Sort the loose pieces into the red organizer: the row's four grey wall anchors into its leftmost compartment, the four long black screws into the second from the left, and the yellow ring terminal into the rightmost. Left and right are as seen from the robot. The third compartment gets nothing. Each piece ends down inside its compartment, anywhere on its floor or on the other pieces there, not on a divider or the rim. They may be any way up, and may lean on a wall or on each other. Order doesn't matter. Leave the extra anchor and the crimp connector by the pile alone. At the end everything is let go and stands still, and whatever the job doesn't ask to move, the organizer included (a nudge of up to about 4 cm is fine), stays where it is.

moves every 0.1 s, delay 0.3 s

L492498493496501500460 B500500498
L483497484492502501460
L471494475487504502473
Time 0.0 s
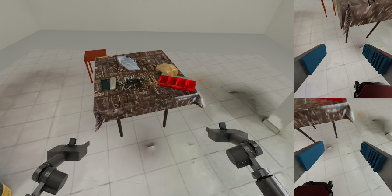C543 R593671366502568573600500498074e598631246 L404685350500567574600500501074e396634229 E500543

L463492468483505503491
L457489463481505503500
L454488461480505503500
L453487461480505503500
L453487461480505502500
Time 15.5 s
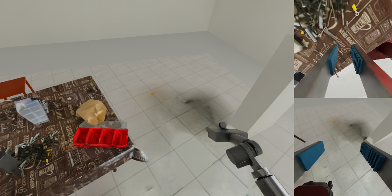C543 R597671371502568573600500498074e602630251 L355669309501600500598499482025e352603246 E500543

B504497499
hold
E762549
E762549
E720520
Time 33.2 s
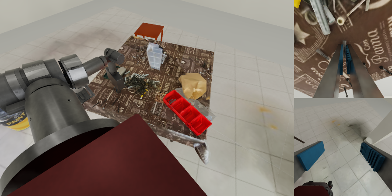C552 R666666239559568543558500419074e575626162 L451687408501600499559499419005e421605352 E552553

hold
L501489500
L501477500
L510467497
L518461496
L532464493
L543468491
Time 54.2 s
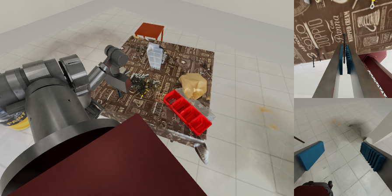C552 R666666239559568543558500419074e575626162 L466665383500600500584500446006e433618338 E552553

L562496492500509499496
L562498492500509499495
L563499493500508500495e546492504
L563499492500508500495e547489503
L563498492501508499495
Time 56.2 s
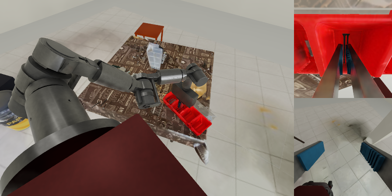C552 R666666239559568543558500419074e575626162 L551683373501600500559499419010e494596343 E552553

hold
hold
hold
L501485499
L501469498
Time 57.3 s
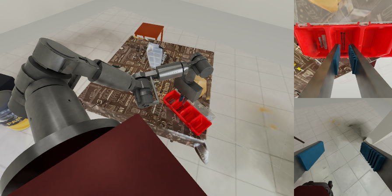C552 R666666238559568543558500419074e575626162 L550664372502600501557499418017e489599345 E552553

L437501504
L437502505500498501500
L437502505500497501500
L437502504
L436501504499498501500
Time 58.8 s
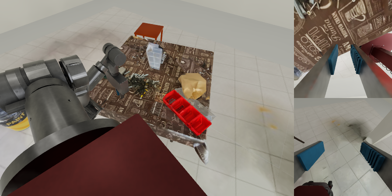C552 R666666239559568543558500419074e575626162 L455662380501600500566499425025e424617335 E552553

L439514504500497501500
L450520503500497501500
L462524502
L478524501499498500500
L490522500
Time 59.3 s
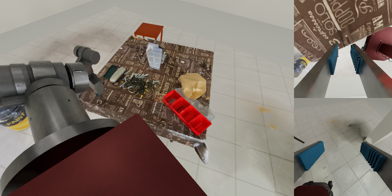C552 R666666239559568543558500419074e575626162 L424669383500600500569500428025e410615326 E552553

L497512500
L499503500
hold
hold
L499510496500499500500
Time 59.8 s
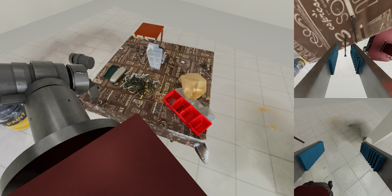C552 R666666239559568543558500419074e575626162 L419677383501600499570499429025e407615322 E552553

L498520492500498500500
L498523494
L499522498
L500514500500499500475
L500506500500499500475
hold
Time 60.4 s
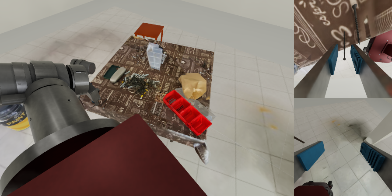C552 R666666239559568543558500419074e575626162 L418686381501600499571499430025e408616319 E552553

L500501500500500500495
L500501500500500500495
hold
L501488500
L502476500
L511465500501501500495
L520459499
L535463498500502500495
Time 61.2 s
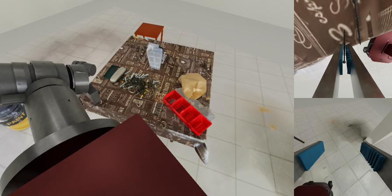C552 R666666239559568543558500419074e575626162 L418683381500600499571499430006e409616320 E552553

L547469497500503500495
L556478497500503500495
L559484497500503500495
L561490497500503500495
L562494496500503500495
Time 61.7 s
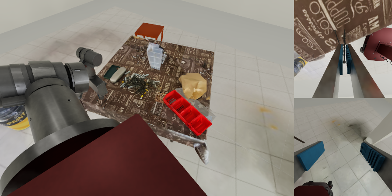C552 R666666239559568543558500419074e575626162 L438665379500600499569499428006e415617328 E552553

L563496496
L563498496501503499495e546506513
L563499496501503499496e548504510
L563499496500502500495
L563499497500503500495
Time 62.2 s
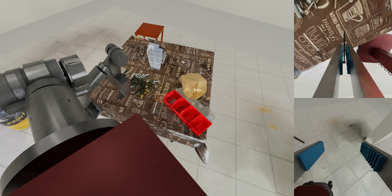C552 R666666239559568543558500419074e575626162 L470662377500600500566500425006e434618338 E552553

L563499497500503500495
L563499496500503500495
L563499496
L563499496500502499495
L563498496501503499495
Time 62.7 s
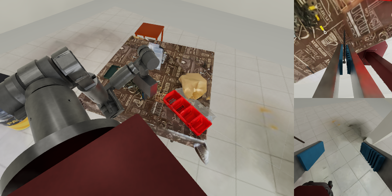C552 R666666239559568543558500419074e575626162 L503662375500600499562500422006e458616343 E552553

L563498496
L563499496500502500495
L556504496500503500495
L550508496
L535520496
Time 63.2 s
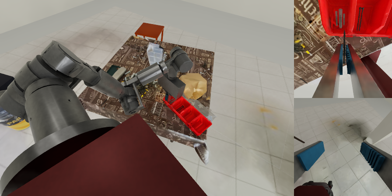C552 R666666239559568543558500419074e575626162 L536662372500600499560500420006e481607344 E552553

L524529496
L511536496
L506538496
L502528497
L501515498
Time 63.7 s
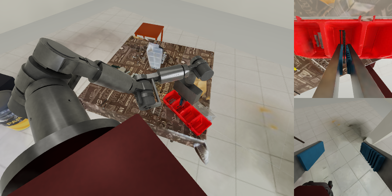C552 R666666239559568543558500419074e575626162 L553674370500600500559500419006e495597342 E552553

L501507500500500499514
L500503500500500500511
L500501500500500500506
hold
hold
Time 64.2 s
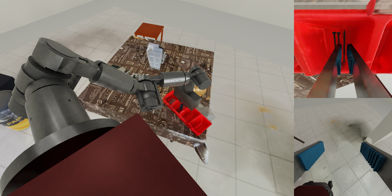C552 R666666239559568543558500419074e575626162 L553683369500600500559499419017e496597340 E552553

hold
hold
L499484501
L498469503
L495461505
L491458505
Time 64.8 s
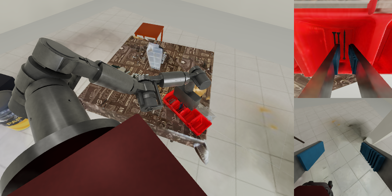C552 R666666239559568543558500419074e575626162 L554680368501600499558499419017e496597341 E552553

L478468505500498500500
L467479505500496500500
L451491506500494501509
L442497507500494501509
L436501507500494501500
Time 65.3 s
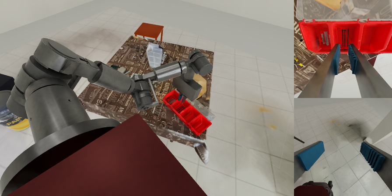C552 R666666239559568543558500419074e575626162 L545662371501600500560499420017e488602343 E552553

L436501507500494500500
L436501507500494500500
L436501507499494500500
L437502507499494501500
L437501507500494501500
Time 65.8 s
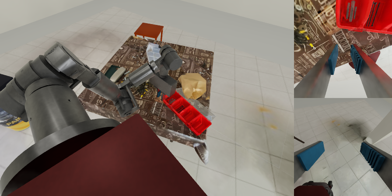C552 R666666239559568543558500419074e575626162 L513661376501600500569500428025e466614343 E552553

L437501507500494500500
L436501507500493500500
L436501506500493500500
L437501506500494500500
L437504507500494501500
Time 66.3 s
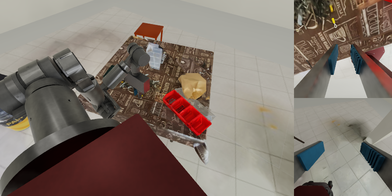C552 R666666239559568543558500419074e575626162 L480662380501600500577499436025e444619340 E552553

L437506507500494501500
L438510507500493500500
L440513507500493500500e476498483
L450519505500494500500e483500484
L461525504500495500500
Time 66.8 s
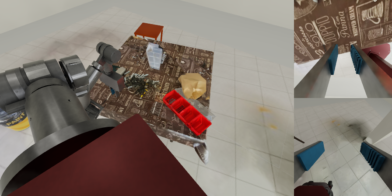C552 R666666239559568543558500419074e575626162 L447665384501600500583499444025e426619333 E552553

L477525502500497500500
L489522500500497500500
L497512500
L499503500
hold
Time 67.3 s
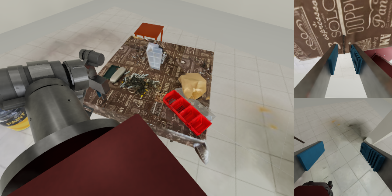C552 R666666239559568543558500419074e575626162 L430676386501600500587499451025e418619327 E552553

hold
L500511498
L499522496
L499524496
L499522499
L500513500500500500475
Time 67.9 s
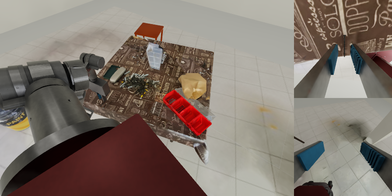C552 R666666239559568543558500419074e575626162 L430681385501600500587499451025e418619325 E552553

L500505499500500500475
hold
L500501500500500500495
L500501500500500500495
hold
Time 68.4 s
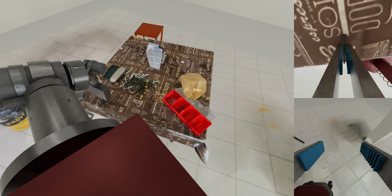C552 R666666239559568543558500419074e575626162 L429687385501600500587499451006e419620324 E552553

L501488500
L502475500
L512465499500502500495
L521459499500504500495
L536463498500506500495
L549469496501506500495
L557478495501506500495
L560485495500506500495
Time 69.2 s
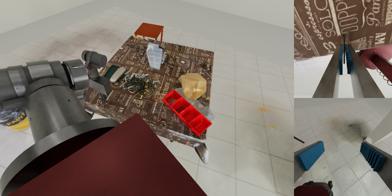C552 R666666239559568543558500419074e575626162 L438670384500600500584500446006e422620328 E552553

L563490494500507499495
L564494494500507499495
L563497494500506500495
L563499495501506500495
L564499494501507499495e545497505
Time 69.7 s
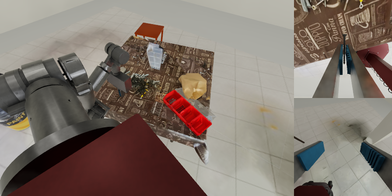C552 R666666239559568543558500419074e575626162 L470662380501600500578499437006e439620337 E552553

L564499494500507499495e547494504
L564499494500506500495
L564499494500506500495
L564499494500506499495
L564499494501506499495
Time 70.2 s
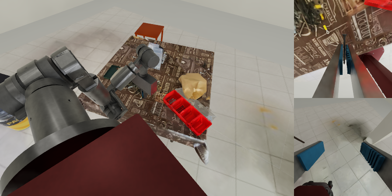C552 R666666239559568543558500419074e575626162 L503662377501600500570499429006e461617340 E552553

L564499494501506500495
L564498494500506500495
L557503495500506499495
L551507495501505499495
L536519496
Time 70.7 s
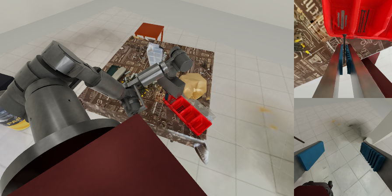C552 R666666239559568543558500419074e575626162 L536662373501600500562500421006e482607342 E552553

L525527498
L510536500
L504539501
L500529500
L500516500
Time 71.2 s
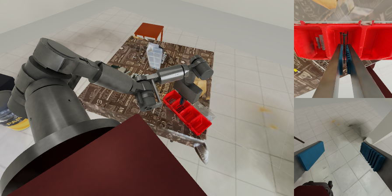C552 R666666239559568543558500419074e575626162 L553674372502600501559500419006e495598341 E552553

L501507500500501500514
L501503500500501500511
L501501500500500500506
hold
hold
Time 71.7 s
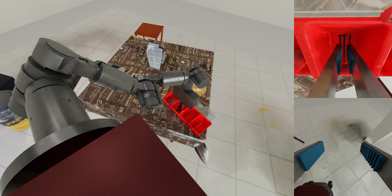C552 R666666239559568543558500419074e575626162 L553683372501600501558500419017e496597341 E552553

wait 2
L499485500
L499470500
L497463501
L495461501
L485468506500496500500
